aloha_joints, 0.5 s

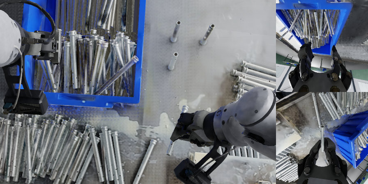R joints 49 -50 -59 -120 -75 -26 -20, 304 -87 100, -10 53 -84, 45 78 43, 10. L joints -70 -61 65 -106 106 -24 40, 435 200 225, 22 -13 -97, -3 99 -14, 60. Camera 248 -5 968, 16 1 -99, 9 -100 0
[-1.220, -1.057, 1.142, -1.859, 1.848, -0.425, 0.703, 0.49, 0.850, -0.880, -1.035, -2.087, -1.315, -0.462, -0.342, 0.08]

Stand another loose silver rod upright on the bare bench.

[-1.220, -1.057, 1.142, -1.859, 1.848, -0.425, 0.703, 0.50, 0.779, -0.681, -1.070, -1.879, -1.248, -0.465, -0.566, 0.00]
